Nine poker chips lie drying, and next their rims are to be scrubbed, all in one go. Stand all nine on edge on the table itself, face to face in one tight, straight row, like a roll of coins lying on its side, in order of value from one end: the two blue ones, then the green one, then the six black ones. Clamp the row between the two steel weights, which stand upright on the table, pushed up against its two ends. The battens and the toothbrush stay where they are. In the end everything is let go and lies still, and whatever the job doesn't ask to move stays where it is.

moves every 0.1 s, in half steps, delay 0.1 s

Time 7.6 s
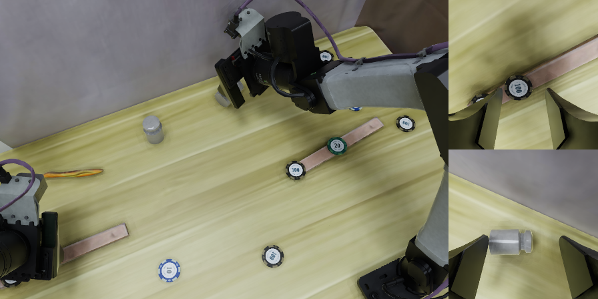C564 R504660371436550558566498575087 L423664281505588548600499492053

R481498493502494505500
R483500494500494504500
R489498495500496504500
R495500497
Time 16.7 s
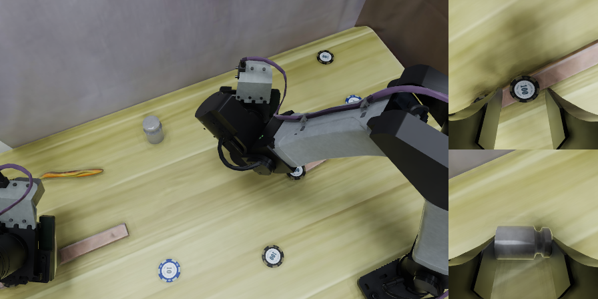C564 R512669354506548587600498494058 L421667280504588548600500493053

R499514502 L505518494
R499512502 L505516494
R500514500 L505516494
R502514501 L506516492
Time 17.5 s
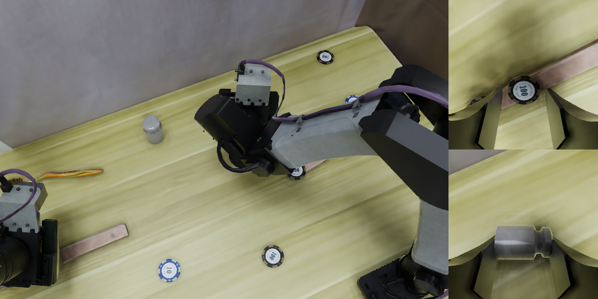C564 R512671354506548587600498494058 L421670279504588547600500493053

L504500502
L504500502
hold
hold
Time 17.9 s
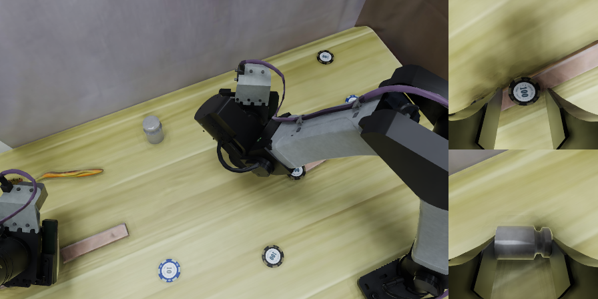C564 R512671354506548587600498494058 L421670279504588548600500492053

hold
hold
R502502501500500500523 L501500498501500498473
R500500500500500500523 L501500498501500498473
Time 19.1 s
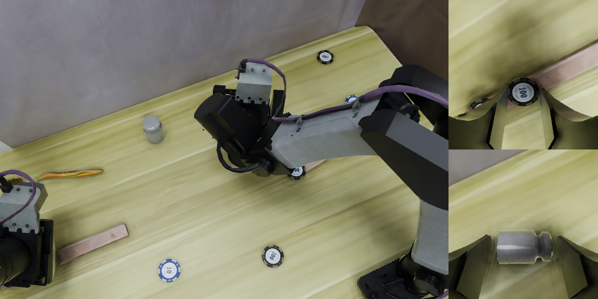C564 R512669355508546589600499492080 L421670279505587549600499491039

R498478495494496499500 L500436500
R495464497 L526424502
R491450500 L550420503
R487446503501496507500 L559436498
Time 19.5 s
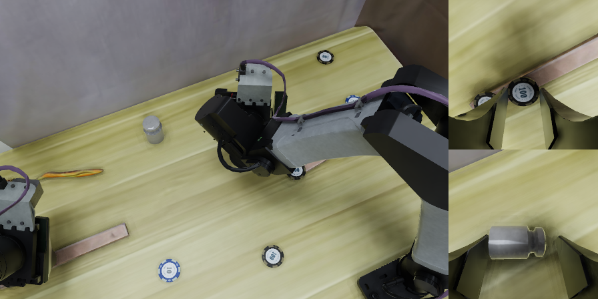C564 R514670354509548587600495493080 L422664279504587549600500491039

R485444504501498507500 L575454493496498498490
R487446503500498504500 L581472485493494496490
R487444503 L592478482490494497490
R489438504500496504500 L592480482492492498490
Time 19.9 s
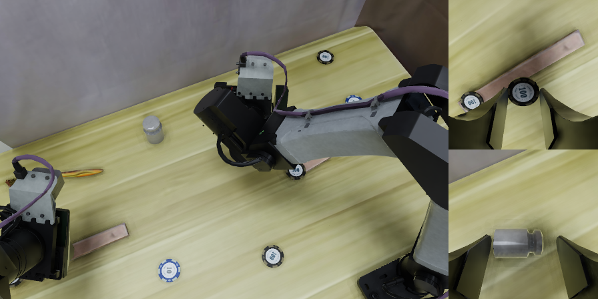C564 R514665354509548587600495493080 L434657281507585552599500487039

R492436503502496505500 L588480482491488500490
R492436503502498505500 L584484480493486501490
R504438509 L581484481493486501490
R515438514 L579486482495484502490
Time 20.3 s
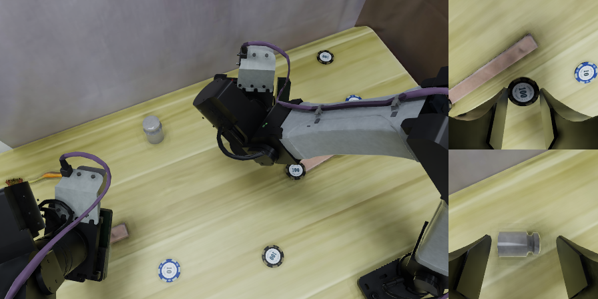C564 R513659354508547588600496493080 L450655280509586550599499483039

R525438517 L576488482494482504490
R529436522500496504485 L575490484494482504490
R534436522498494504485 L573490485496480504490
R533438519497490501490 L569488488497480505490
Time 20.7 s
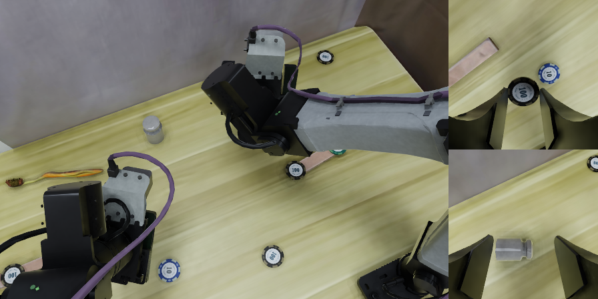C564 R516651356507547588600498493070 L466653279511587548598498481039

R524452510500480500500 L568488490500480504490
R514466503503470499500 L567488491502478505490
R507480499503464499500 L566486498502478505490
R496478504507462504500 L569486501504478506490
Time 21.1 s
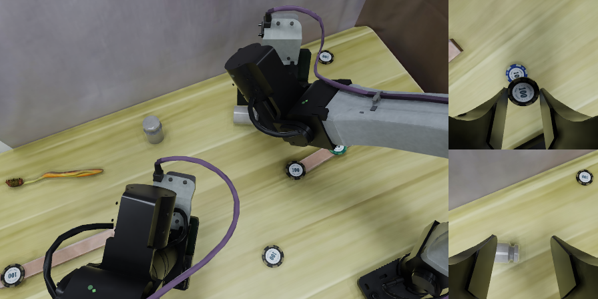C564 R522646357502547588600496500065 L481654277511588546598498480039

R486468511509460509500 L570482508506478505490
R481464511512458511500 L572476516510480503490
R479462510513458513500 L573476519512480504490
R478462509513456513500 L577478521513480502490
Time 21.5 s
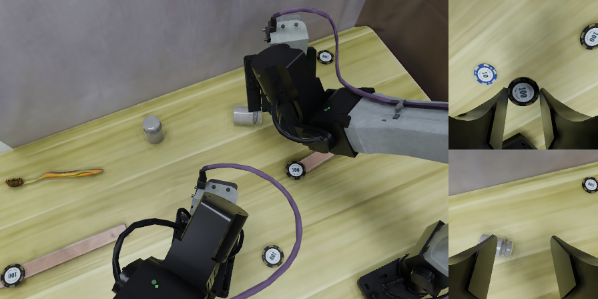C564 R523647357489548587599494516065 L494655274510590543598499480039

R476462508515456514500 L579480522513482502490
R476460508515456514500 L581484525515482501490
R475462505517456515500 L583488526516482499490
R473460504517456515500 L586492525517484497490
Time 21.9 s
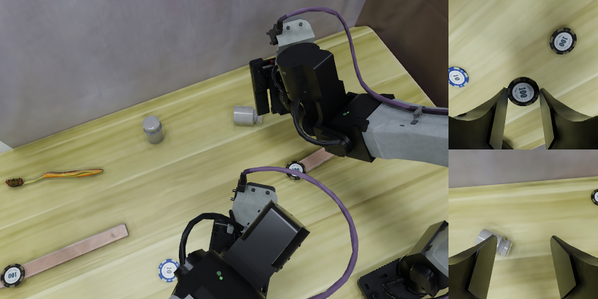C564 R524647357474546585595495532065 L507657273507591541598501481039

R471460503519450516500 L579508529518484496490
R470458503518444518500 L573522532518486496490
R469458500520438519500 L551526532518486496490
R466456496520436522500 L535522533519488494490
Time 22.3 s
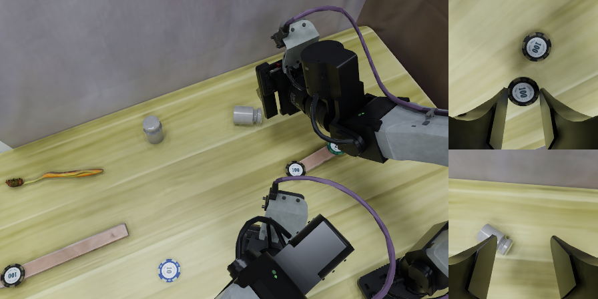C564 R524648357457545578587497549065 L517664272504591540598503483039

R462456492520434522500 L521504533520488492490
R461458489522432522500 L512498526518490496490
R459464488520432522500 L507494521516492499490
R461478485520430519500 L504492520513492500490
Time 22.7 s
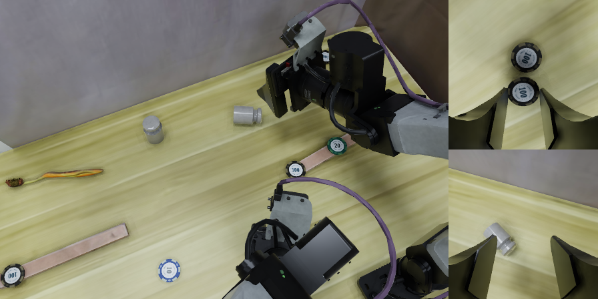C564 R522646358436538567572501569065 L520667274507590543599500485039

R461492480516430517500 L503492517513492502490
R462490478517430520500 L499492515512492504490
R459486479519432521500 L500494513510494503490
R457482483520432523500 L501494512508496502490
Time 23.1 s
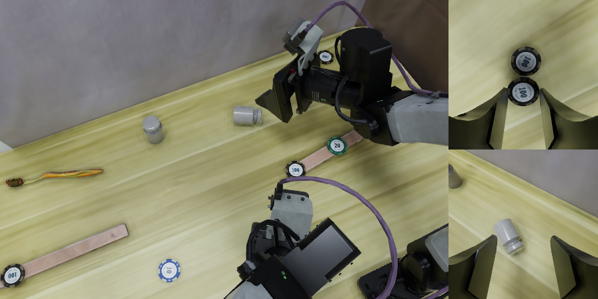C564 R520651356419535547551505586065 L520666275506589546599501487039

R454482486521432524500 L500494509
R454488486521432524500 L503496504
R455494482520442522500 L504496502
R462496483519454521500 L504498502
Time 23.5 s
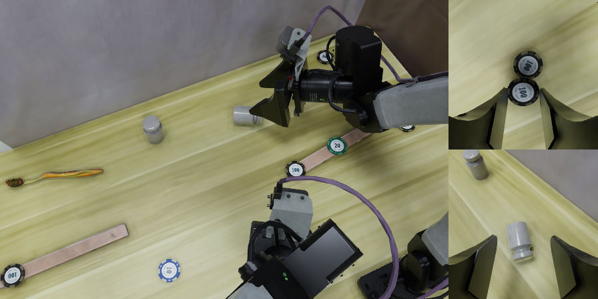C564 R514655354407528523526507596065 L520666276504587549599502488039

R467492486518464518500 L502498501
R471488490517472515500
R478480495515478514500
R481482497514482512500
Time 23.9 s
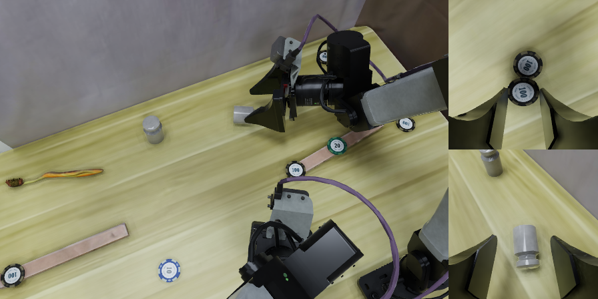C564 R512659352404524513515506599065 L520666276504587549599502488039

R481488497512484511500
R483494498511486510500
R482496495511486510500
R482496495511486510500
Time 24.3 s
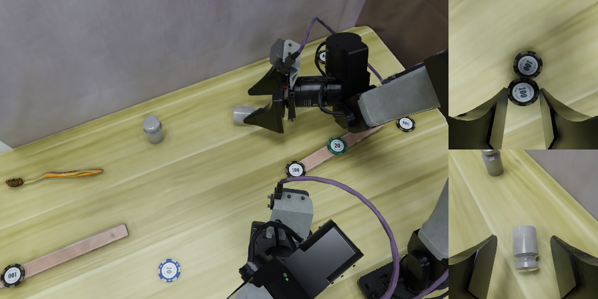C564 R511660352403523512513505599065 L520666276504587549599502488039

R483492494511486510500
R486488493509486509500
R487484491507488508500
R487484491507488508500
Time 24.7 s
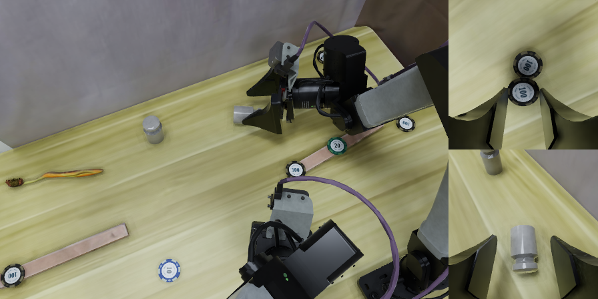C564 R511661352403522512513504599065 L520666276504587549599502488039

R487484491507488508500
R488486492507488508500
R490488493506490505500
R494492495504492504500
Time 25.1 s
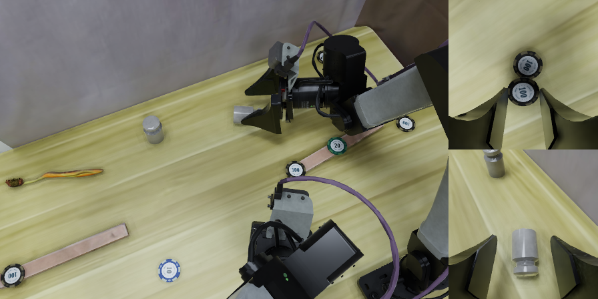C564 R510660352402520509510502599065 L520666276504587549599502488039

R494494499504496502500
R496496503
hold
hold
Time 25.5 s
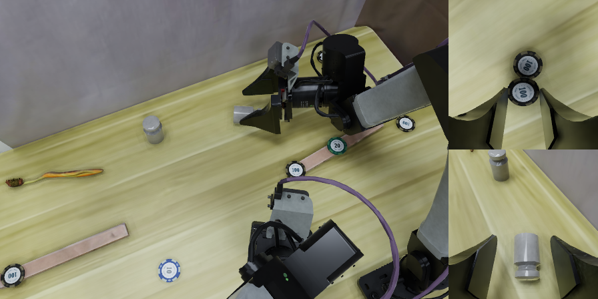C564 R509659351402518507507501600065 L520666276504587549599502488039

hold
hold
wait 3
R505512503498498499500 L505500516
R511522505 L510500534
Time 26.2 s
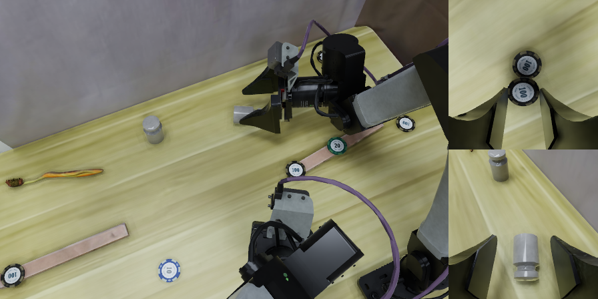C564 R509659351402518507507500600065 L521666277504587549599502488039

R512534506 L510506538
R515538505497496501500 L503516535
R514528507 L498520521
R512520511 L498520513
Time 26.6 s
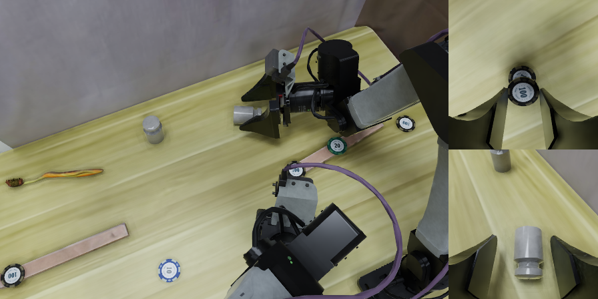C564 R509665351402520504505503600065 L523666282505587549599501488039

R511512510505500503500 L498520508
R509510509 L497520505
R509510509 L494522504
R509508509 L493524501
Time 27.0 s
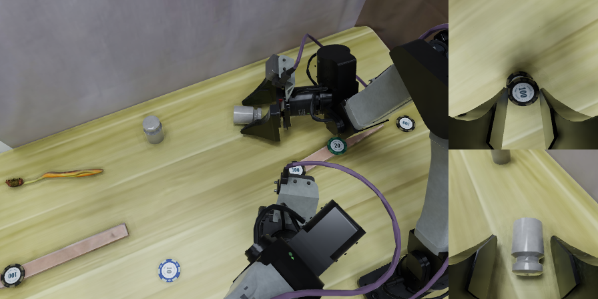C564 R509669351402520503504503600065 L524667283506587550599500488039

R509508509 L489526499
R509510509 L488530496
R509506509 L487528495496500504490
R509502509 L483526494496500504490
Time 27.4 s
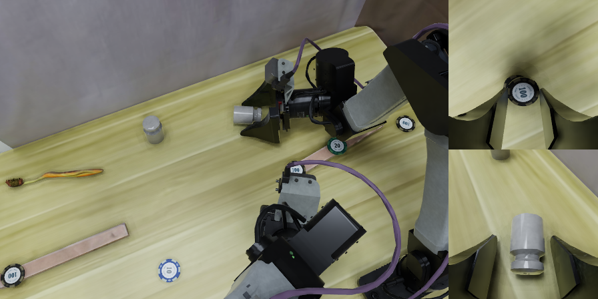C564 R509671351402520503504502600065 L525667284507586550599499488039

R510500507 L482526491495500506490
R510500507 L480526490495500506490
R510500507 L480526490495500506490
R510500507 L480526490495500506490
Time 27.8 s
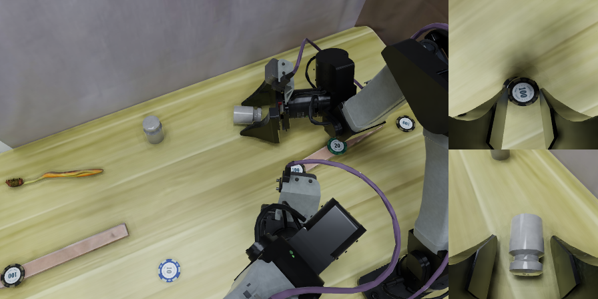C564 R509671351402519503503501600065 L525668284508586551599499487039

R509500505 L482522491495500506490
R505500503 L488514494
L495506497
hold
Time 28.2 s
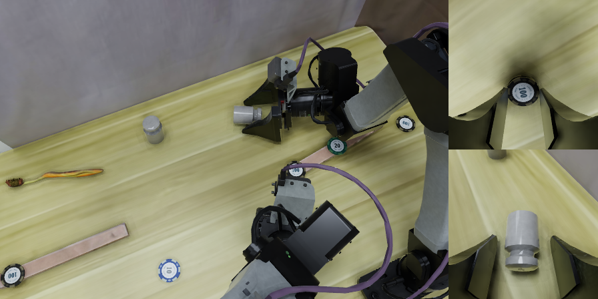C564 R510671352402519504505501600065 L523670283505587549599501487039

hold
hold
R501500498498500499460 L500500500500498500522
R501500498498500499460 L500500500500498500522
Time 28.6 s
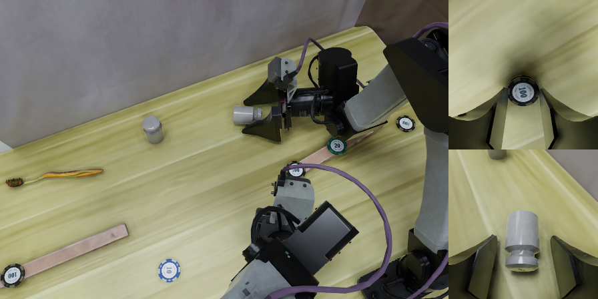C564 R510671352402519504504501600057 L523670283505587548599501487041

R501502498498500499470 L500500500500498500517
R501502498498500499483
R501500498500500500483
R501502498500500500483
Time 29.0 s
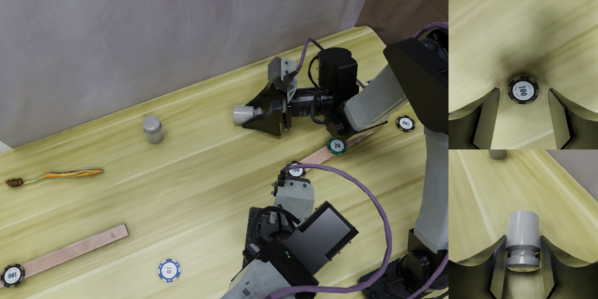C564 R510671352402519504504501600037 L523671283505587548599501487060

R501492498 L500490500
R501482498 L500480500
R501460498 L500456500
R501438498 L498434499
R497426487499498488490 L475422501501486498500
R492412480505496480490 L449420499503474499500
R486410475513494475490 L420430498503462499500
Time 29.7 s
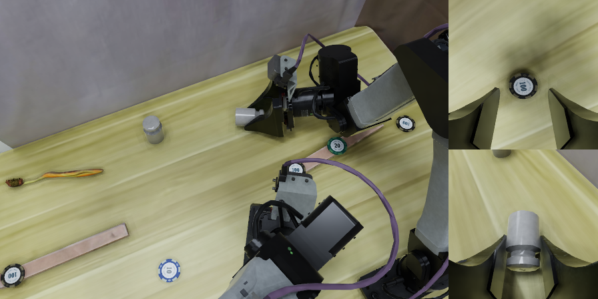C564 R512669350403524503505508600037 L522665283505587548599501490060

R477418470516492472490 L405444497501458503500
R475436469514490473490 L409456494500462504500
R478448464513492471490 L403466489499462506500
R481448466513492471490 L397474482499462506500
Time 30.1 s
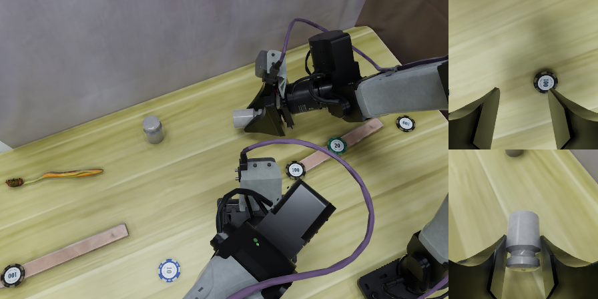C564 R511663344408539500503508600037 L511658285498587549600498508060

R480440470515492474490 L395478481499464506500
R475432469519492476490 L395476483499464506500
R474430471518492478490 L395476485499464506500
R475432469518492478490 L396478484499464506500
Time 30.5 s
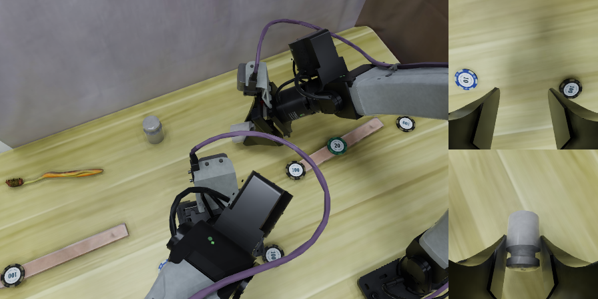C564 R510663337417556496501509600037 L497655285489587548596498527060

R473432469518492478490 L395480481498464508500
R476434468518492478490 L396480479498466508500
R476432468518494478490 L396480479497466505500
R476432468517494479490 L395480476497466505500
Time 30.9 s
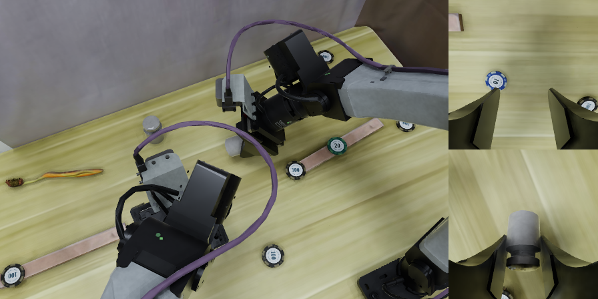C564 R508662329429570493498508600037 L482653285480587545589498545060

R476434468517496479490 L398482475497468505500
R477434466517496479490 L404482474495472506500
R478436464515498479490 L405484475495472506500
R478438464514500478490 L408484474494474504500
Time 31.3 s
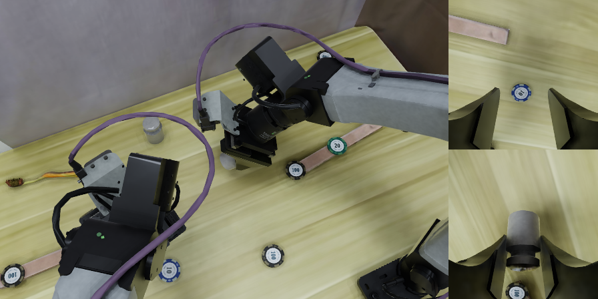C564 R506660322442581491493506600037 L465651285470587540577498563060

R480442465514500478490 L411482477496474503500
R483452462513502475490 L412478480496476503500
R486462461512502472490 L416474484499476502500
R489472459509502469490 L418472490500476500500
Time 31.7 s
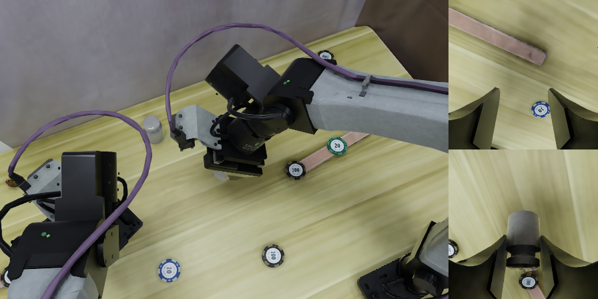C564 R502655315453588492489503599037 L449651282462587531564501577060

R489478459510502467490 L420470495500476500500
R492478458510504467490 L420474495498476499500
R494476459510504467490 L424478495498476499500
R496478451512504463490 L424478495498476499500
